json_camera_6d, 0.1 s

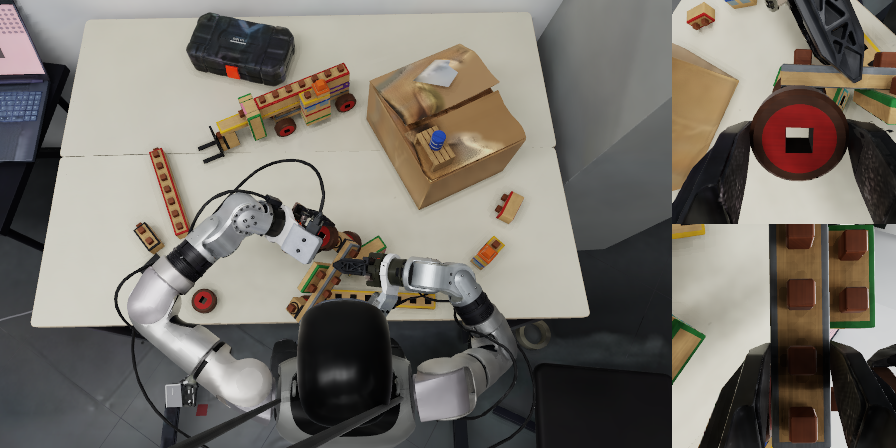R 14 80 910, -83 -4 55, -54 -14 -83, 31. L -24 24 870, 71 26 66, -49 85 20, 51. Camera 1034, -1 -32 -95
{"right": {"position": [0.014, 0.080, 0.910], "rotation": [-0.113, 0.989, -0.094, -0.539, -0.141, -0.830], "gripper": 0.031}, "left": {"position": [-0.024, 0.024, 0.870], "rotation": [0.510, 0.466, -0.723, -0.493, 0.847, 0.198], "gripper": 0.051}}

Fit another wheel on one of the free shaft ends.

{"right": {"position": [0.014, 0.081, 0.910], "rotation": [-0.113, 0.989, -0.094, -0.539, -0.141, -0.830], "gripper": 0.000}, "left": {"position": [-0.024, 0.025, 0.871], "rotation": [0.503, 0.476, -0.721, -0.508, 0.838, 0.199], "gripper": 0.011}}
